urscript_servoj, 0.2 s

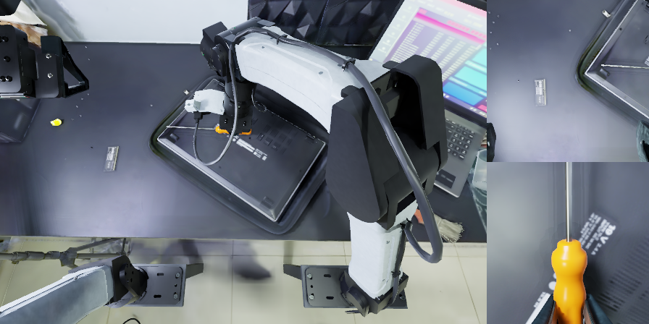R joints 34 124 102 -65 -6 -52, 345 27 63, -1 12 -99, 100 -7 -2, 19. L joints 13 77 98 -84 6 10, 274 277 303, 46 0 -89, 2 -100 2, 98. Camera 55 2 557, 38 0 -93, 1 -100 0
servoj([0.6015, 2.1574, 1.7785, -1.1305, -0.1056, -0.9014]) # right
rq_move(206) # right
servoj([0.2319, 1.3498, 1.7109, -1.4713, 0.1066, 0.1795]) # left
rq_move(0) # left

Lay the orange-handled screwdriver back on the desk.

servoj([0.5083, 2.1408, 1.8750, -1.2219, -0.1025, -0.8021]) # right
rq_move(236) # right
